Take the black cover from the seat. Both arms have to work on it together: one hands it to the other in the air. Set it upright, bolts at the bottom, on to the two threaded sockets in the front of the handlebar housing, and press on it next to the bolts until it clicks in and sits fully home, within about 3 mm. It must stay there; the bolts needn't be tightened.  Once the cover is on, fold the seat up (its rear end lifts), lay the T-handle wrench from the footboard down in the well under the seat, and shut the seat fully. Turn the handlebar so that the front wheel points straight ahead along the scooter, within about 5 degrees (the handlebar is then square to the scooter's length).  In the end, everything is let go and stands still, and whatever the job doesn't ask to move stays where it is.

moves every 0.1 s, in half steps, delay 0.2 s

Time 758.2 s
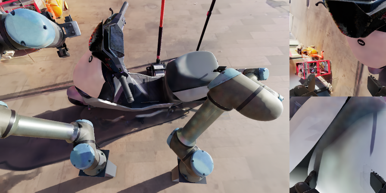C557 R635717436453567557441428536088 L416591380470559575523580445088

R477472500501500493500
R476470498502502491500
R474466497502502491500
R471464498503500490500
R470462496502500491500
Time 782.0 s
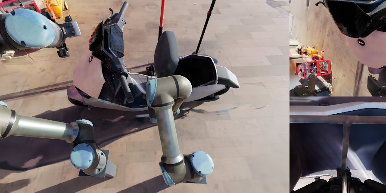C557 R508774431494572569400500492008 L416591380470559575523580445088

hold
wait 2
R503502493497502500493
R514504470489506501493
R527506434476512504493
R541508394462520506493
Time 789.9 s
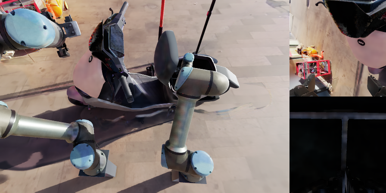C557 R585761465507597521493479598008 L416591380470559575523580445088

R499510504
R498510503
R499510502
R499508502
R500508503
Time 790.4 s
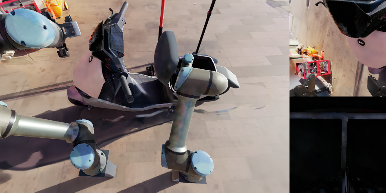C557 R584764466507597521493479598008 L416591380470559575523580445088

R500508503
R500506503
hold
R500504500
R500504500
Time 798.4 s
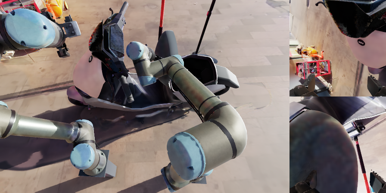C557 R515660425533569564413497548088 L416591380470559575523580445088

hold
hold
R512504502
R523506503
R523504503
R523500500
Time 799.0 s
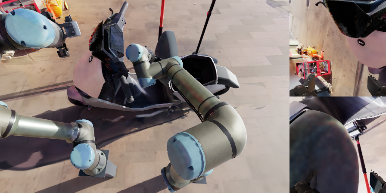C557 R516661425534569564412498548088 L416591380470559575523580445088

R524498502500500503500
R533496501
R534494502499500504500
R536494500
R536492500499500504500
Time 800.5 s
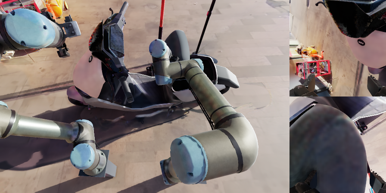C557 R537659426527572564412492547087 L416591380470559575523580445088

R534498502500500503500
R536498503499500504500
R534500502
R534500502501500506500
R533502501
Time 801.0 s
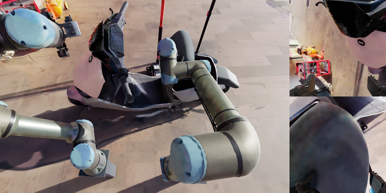C557 R544659427525573564412489546087 L416591380470559575523580445088

R534502502
R534502502500500503500
R536502503499500504500
R534502502
R532502502499498504500
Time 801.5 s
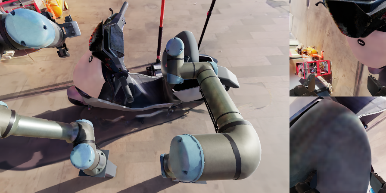C557 R551660427522573564412487546087 L416591380470559575523580445088

R532504502
R533504503501498506500
R533506503
R533506503
R533506503500500503500
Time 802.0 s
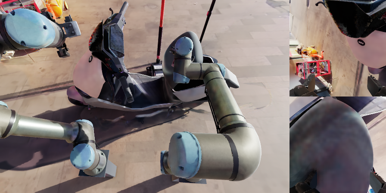C557 R559661428519574564412483545087 L416591380470559575523580445088

R532504502
R532506502499500504500
R530506504499500504500
R533508503
R533510503499500504500
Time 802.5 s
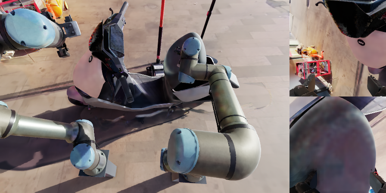C557 R565662429517575564413482545087 L416591380470559575523580445088

R533510503499498504500
R532508505
R530510504499498504500
R530512504499500507500
R532512505501500508500
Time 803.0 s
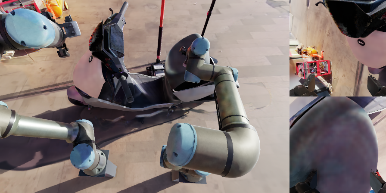C557 R573664430514576564413479544087 L416591380470559575523580445088

R530514504499498507500
R532512505499498507500
R529512502499498507500
R523498490
R517484475
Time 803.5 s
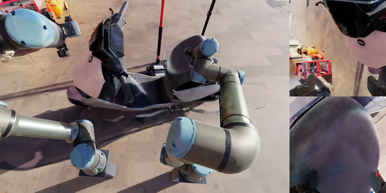C557 R579666431509576564414474543087 L416591380470559575523580445088

R518480468
R521488473
R523494478
R523494478
R522496476
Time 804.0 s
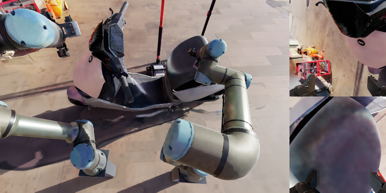C557 R584664426508576564414473543087 L416591380470559575523580445088

R522500482
R521504486
R522506489
R520504488
R519504489
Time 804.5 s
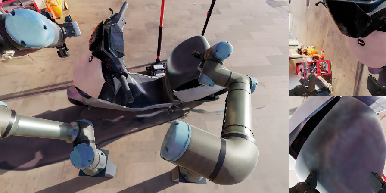C557 R589664422508577564414473543087 L416591380470559575523580445088

R515504491
R513504493
R511502493
R511504496
R508506499
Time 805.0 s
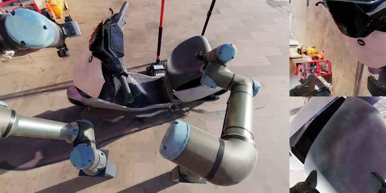C557 R592665420508577564414473543087 L416591380470559575523580445088

R509506502
R507506501
R507506501
R507506501
R507506501
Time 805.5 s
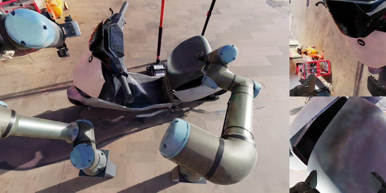C557 R594667420508576564414473543087 L416591380470559575523580445088

R506504499
R506504499
R504504501
R504504501
R504504501
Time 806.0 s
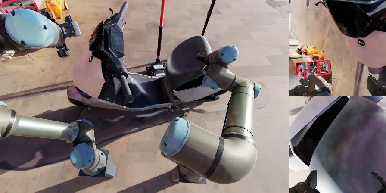C557 R595668420508576564414473543087 L416591380470559575523580445088

R506504499
R506504499
R506504499
R504504501
R504504501
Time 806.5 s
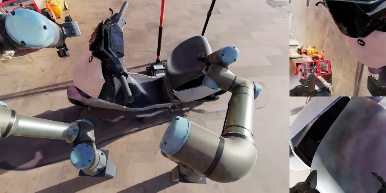C557 R596668420508576564414473543087 L416591380470559575523580445088

R504504501
R503502500
hold
hold
hold
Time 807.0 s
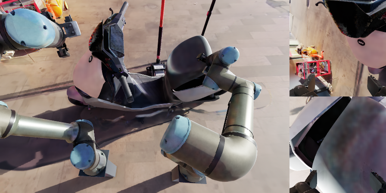C557 R596669421508576564414473543087 L416591380470559575523580445088

R500500500
R499500502
R496500502
R495500503
R495500503
R496500505
R496500505
R496500505
R498500503
R499500504
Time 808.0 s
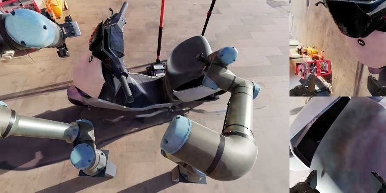C557 R596669421508577564414472543087 L416591380470559575523580445088

R499502504
R498502506
R496500505
R496500505
R496500505
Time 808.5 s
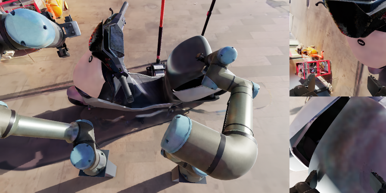C557 R595670422507577564414472543087 L416591380470559575523580445088

R498500506
R498500506
R500500500
R500500500
R501500498
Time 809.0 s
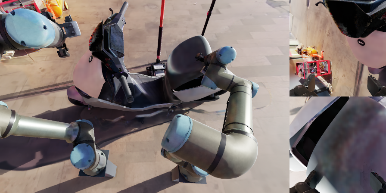C557 R595670422508577564414473543088 L416591380470559575523580445088

hold
R500502500
R498500503
R498502503
R498502503
R498500503
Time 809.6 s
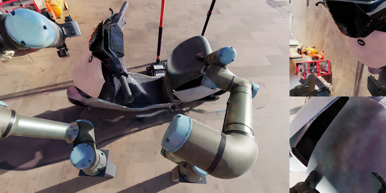C557 R595671422508576564414473543088 L416591380470559575523580445088

R496500502
R496500502
R496500502
R496500502
R496500502
R496500502
R496500502
R498502503
R500502503
R502504504500500503500
R505506504499498504500
R512510504499498507500
R516514505498496509500
R522516507500498510500
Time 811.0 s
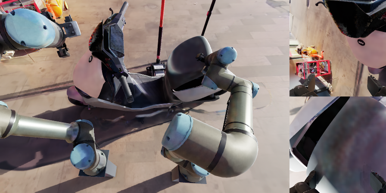C557 R596671423507577564414472543088 L416591380470559575523580445088

R522518507500498510500
R524520509500498510500
R522520507500496510500
R519518508498496509500
R518518507500496510500
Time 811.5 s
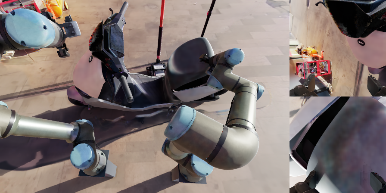C557 R602675424501577564416466542088 L416591380470559575523580445088

R519518508498498512500
R521520509498498512500
R521520509498498512500
R518518507500496510500
R517518508500496510500
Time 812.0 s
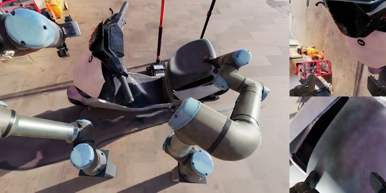C557 R608679425494578563418460542088 L416591380470559575523580445088

R517520508500496510500
R521522509500498510500
R519522508500496510500
R517520508500498510500
R517520508500496510500
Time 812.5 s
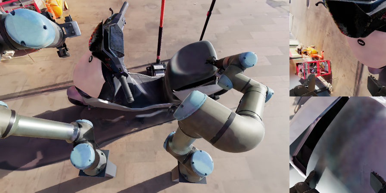C557 R613684427488577562420455540088 L416591380470559575523580445088

R517522508500498510500
R517524508500496510500
R517524508500498510500
R514520508500498510500
R514522508500498510500
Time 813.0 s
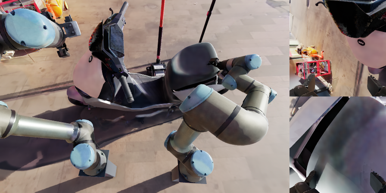C557 R618689428481576562423449539088 L416591380470559575523580445088

R514522508500496510500
R515526510500496510500
R515526510498496512500
R514522508500498510500
R512522507500498510500
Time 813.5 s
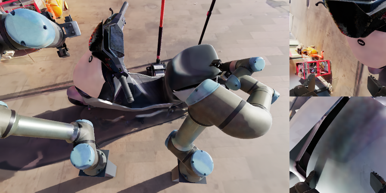C557 R622694430475575561426445538088 L416591380470559575523580445088

R512522507500498510500
R515526510498496512500
R515528510498496512500
R512524510500498510500
R511524509501498508500
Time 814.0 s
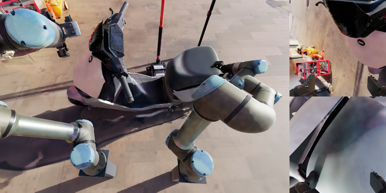C557 R626700431468574560430439538088 L416591380470559575523580445088

R511524509500498510500
R511526509500496510500
R508524509500498510500
R508520509501498508500
R505516507499498507500
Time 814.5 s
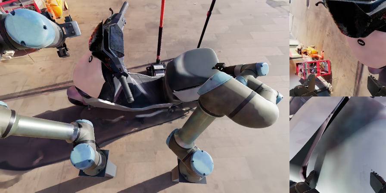C557 R629705433462572559434435537088 L416591380470559575523580445088

R502514507499498507500
R502514507501498506500
R502514507501498506500
R502514507501498506500
R501512506501498506500
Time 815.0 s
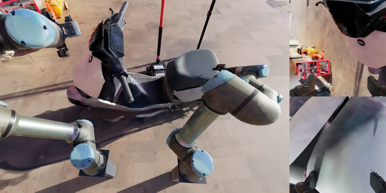C557 R631709434459570558436432537088 L416591380470559575523580445088

R501510506
R501508506501498506500
R501508506
R501508506
R499506504500500503500
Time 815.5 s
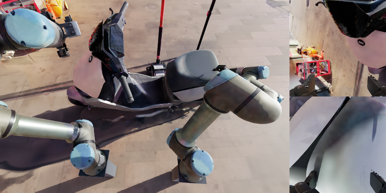C557 R632712434456569558439430536088 L416591380470559575523580445088

R499506504
R499504504499500504500
R499504504
R499504504
R498502503502498501500
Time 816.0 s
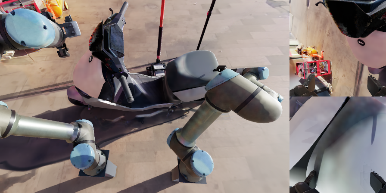C557 R633714435455568557440429537088 L416591380470559575523580445088

R498504503
R496504505502498504500
R498504506
R498504506
R496502505
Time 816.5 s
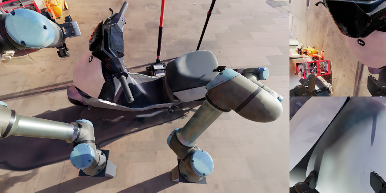C557 R634715435454567557440428536088 L416591380470559575523580445088

R496502505
R496502505500500503500
R498504506
R496502505
R495500503
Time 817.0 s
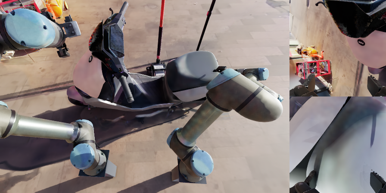C557 R634716435453567557441428536088 L416591380470559575523580445088

R495498503
R495498503
R495498503
R500500500
hold
R501500498
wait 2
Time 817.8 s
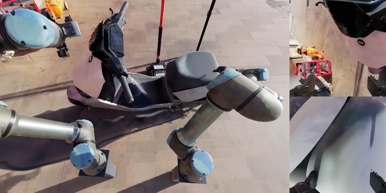C557 R634716435453567557441428536088 L416591380470559575523580445088

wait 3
R507498495
R510496490
R519480479
R525466472
R539444454
R547432445
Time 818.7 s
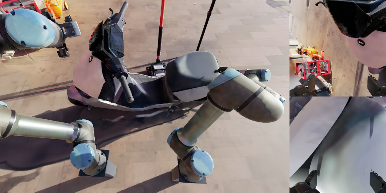C557 R637714432452567557442427536088 L416591380470559575523580445088

R553422437
R553424437
R550428440
R548430443
R530456465
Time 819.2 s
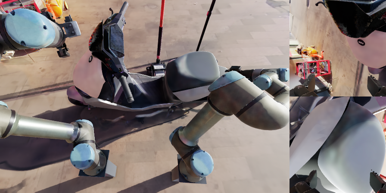C557 R647700420452566557442427536088 L416591380470559575523580445088

R512480484
hold
hold
hold
hold
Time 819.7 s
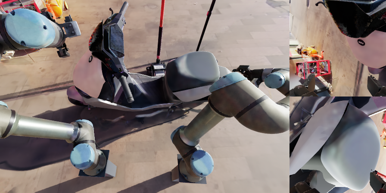C557 R652693414452567558442427536088 L416591380470559575523580445088

hold
hold
hold
hold
hold
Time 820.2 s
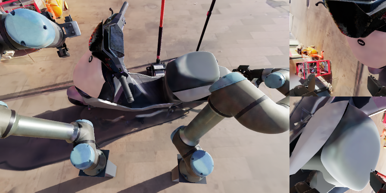C557 R651693414453567558441427536088 L416591380470559575523580445088

hold
hold
hold
hold
hold
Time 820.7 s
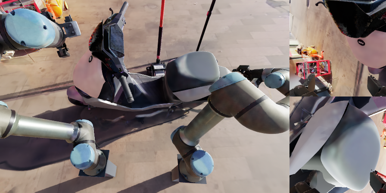C557 R651693414453567557441427536088 L416591380470559575523580445088

done
